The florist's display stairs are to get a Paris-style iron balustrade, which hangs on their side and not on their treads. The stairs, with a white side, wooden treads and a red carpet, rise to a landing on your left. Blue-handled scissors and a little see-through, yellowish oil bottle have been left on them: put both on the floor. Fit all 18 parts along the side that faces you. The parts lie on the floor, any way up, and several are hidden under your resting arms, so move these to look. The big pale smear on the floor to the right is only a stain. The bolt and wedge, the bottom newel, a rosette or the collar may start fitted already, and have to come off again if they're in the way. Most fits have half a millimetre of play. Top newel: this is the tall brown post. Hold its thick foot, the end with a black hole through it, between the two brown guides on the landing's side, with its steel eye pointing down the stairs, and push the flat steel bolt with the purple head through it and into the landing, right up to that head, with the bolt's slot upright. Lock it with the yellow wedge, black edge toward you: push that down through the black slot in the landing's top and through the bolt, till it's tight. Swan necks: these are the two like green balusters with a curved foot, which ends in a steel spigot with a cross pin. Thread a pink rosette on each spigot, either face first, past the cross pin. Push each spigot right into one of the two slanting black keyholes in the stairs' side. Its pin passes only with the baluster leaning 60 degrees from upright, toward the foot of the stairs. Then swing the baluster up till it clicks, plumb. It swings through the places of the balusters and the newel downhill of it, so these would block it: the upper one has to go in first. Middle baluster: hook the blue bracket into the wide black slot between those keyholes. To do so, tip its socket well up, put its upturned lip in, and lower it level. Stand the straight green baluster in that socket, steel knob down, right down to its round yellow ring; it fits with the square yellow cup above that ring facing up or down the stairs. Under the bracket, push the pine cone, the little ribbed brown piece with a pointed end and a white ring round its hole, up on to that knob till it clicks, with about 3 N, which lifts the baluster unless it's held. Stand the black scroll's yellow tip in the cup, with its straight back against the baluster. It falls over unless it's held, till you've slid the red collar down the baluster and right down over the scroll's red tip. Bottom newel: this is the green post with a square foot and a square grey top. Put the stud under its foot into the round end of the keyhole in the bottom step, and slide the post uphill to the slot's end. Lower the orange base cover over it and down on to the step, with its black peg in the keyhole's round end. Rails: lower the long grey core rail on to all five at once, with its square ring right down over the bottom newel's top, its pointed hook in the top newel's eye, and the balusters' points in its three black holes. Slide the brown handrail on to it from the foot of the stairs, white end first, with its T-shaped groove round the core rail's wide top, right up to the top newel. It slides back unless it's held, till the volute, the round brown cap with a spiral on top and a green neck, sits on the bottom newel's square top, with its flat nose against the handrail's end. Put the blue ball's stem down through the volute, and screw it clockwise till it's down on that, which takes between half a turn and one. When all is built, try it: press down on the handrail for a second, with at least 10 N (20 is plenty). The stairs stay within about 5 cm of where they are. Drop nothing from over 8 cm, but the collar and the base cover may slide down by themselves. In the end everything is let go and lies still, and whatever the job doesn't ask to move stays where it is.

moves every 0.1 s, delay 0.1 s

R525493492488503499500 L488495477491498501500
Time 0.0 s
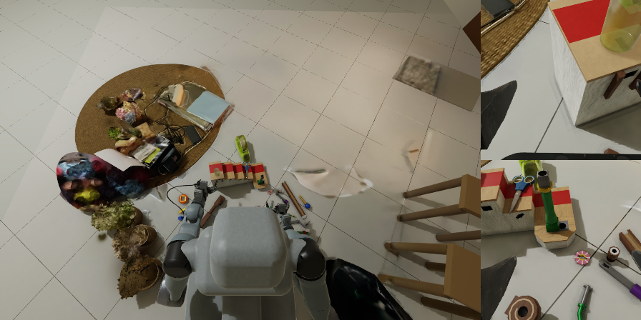C566 R556809320489557582599500514102e585731176 L449810351511559580599500486101e427754200

R551486485476506497500 L476490454483496501500
R563471489475506495500 L470480448482494502500
R562470491476506496500e636442565 L470481447481495502500e370427518
R557477487475503495500e640415584 L471486434476496503500e373411528
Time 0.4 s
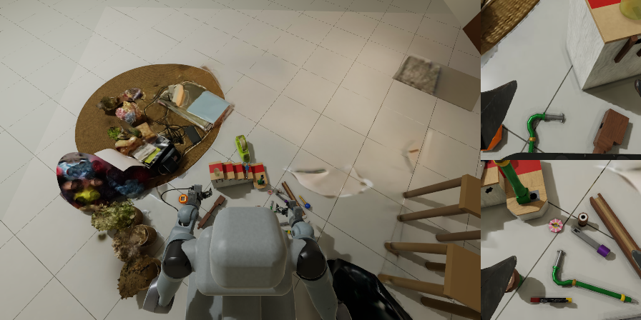C566 R574806314495578562600503504102e598726181 L440807336507573568600497493101e415745198

R556481482473503494500e615406588 L468486424472496504500e397406528
R540485487480501495500e579424571 L471486429474497504500e425415524
R522489494488500496500e547446551 L474485441478497504500e450429518
R507495501497498497500 L486489471490499502500e478463508
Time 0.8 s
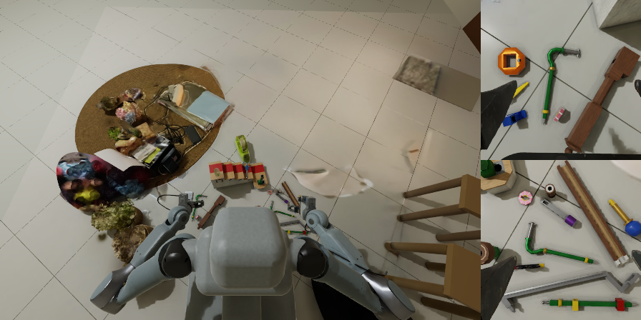C566 R590800310501592540600499500102e632702203 L428802309500592538600500501101e381718206

R499500498 L496495495
hold
hold
hold
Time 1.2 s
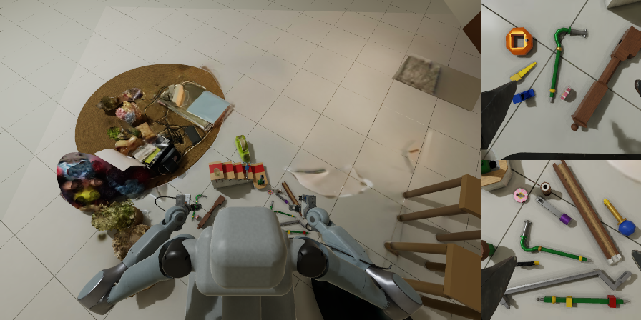C566 R590801309501592539600499501102e635698207 L427801308500593537600500501101e377711208

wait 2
R482498523512493503460 L512495522504512498460
R463496546524487505460 L524491543509524496460
R456499547525485506460e512499532 L524490550510527496465e470462559
R456501547525483506473e510510535 L525492549509527495484e472455568
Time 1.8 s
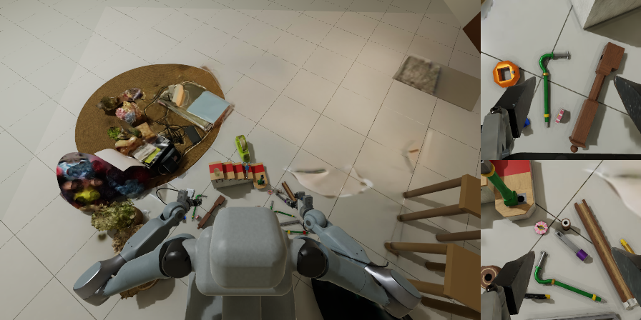C566 R577797325488576563599502517060e636701212 L437797322517588545596495473061e372706220

R454503543524480504485 L522492550510528497494
R451505538522478503494 L521493550509527497500
R444505529520474500500 L524491552509526495500
R441507522518472496500 L525489555510525494500e511541532
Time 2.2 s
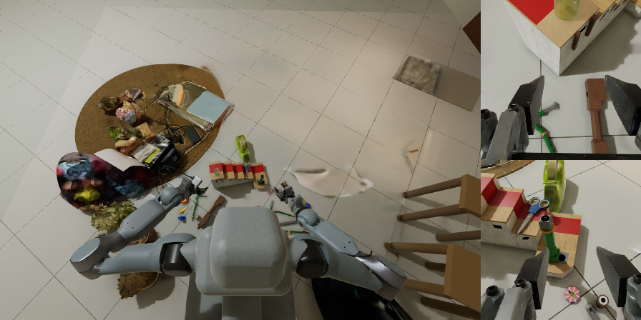C566 R554796341460551576586493550046e636713222 L450793342543579544575496434056e368705239

R438508513516470493500 L519491547509521496500e510530535
R437507509515469492500 L514493540507517497500
R437507507514469492500 L507497523503509498500
R437506507514469491500 L500500510
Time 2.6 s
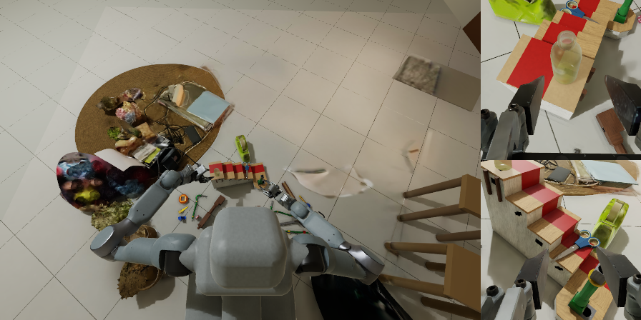C566 R530798343435542564558472577046e630727231 L457790356557573539557499418056e372716248

R443507509514469489500
R448508512514470488500e474530548
R463511517513472484500e476522552 Le497492503
R474514520512473481500 Le497491503
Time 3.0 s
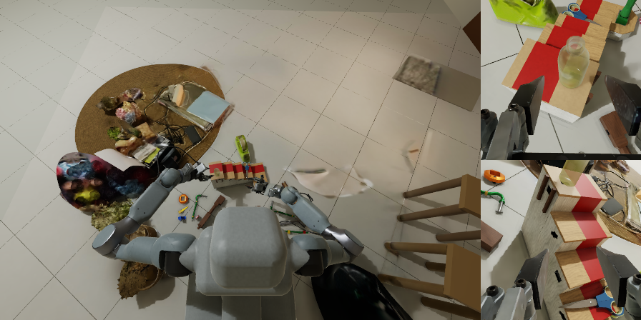C566 R506803346419547534506447585046e621740252 L458790358558572538556499417056e372717250

R490515526512475478500
R497517526512476476500
R505518528512478474500
R507518528512478473500
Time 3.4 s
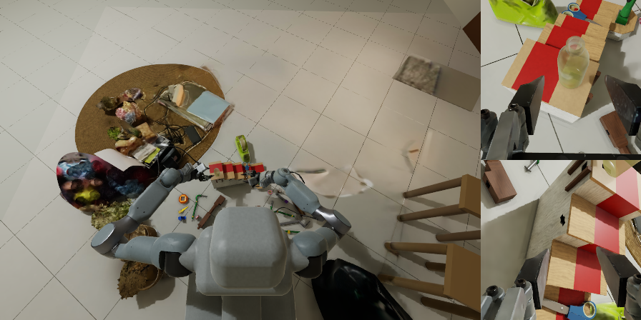C566 R505810354428567518462441571046e614741271 L457790358557573538556499417056e372715251

R509518527512478473500
R508518527511479473500 Le497492502
R509519526511479473500 Le497491503
R508519527512478473500
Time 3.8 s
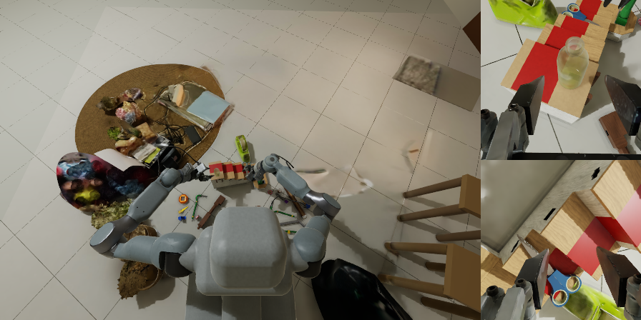C566 R510818365456589513422455543046e604737290 L457790358557572538556499417056e372714251

R510520526511478473500
R509520525511478473500
R509517523510482476500
R508515518508485479500
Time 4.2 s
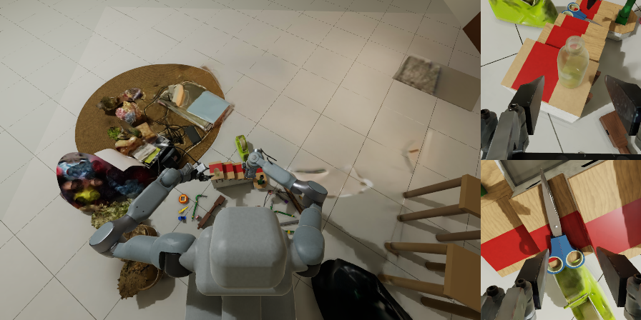C566 R515827377491597521401490506046e590733304 L457790358557573538556499417056e371713252

R506509511504491488500
R502503503501497497500
R502500502
hold
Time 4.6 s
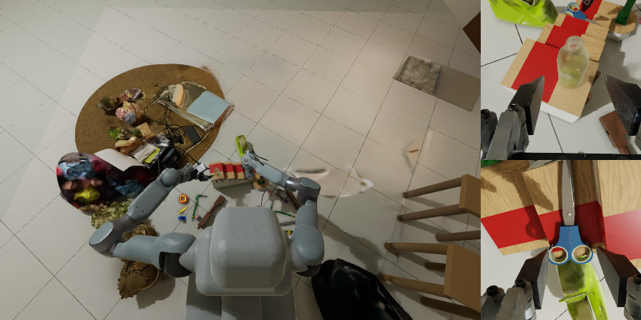C566 R517829379499597524400499498046e585732308 L457790358557573538556499417056e371713252

hold
hold
R499506501500500500489 L507508505500503500500
R500512501501501500489 L514517510501506499500
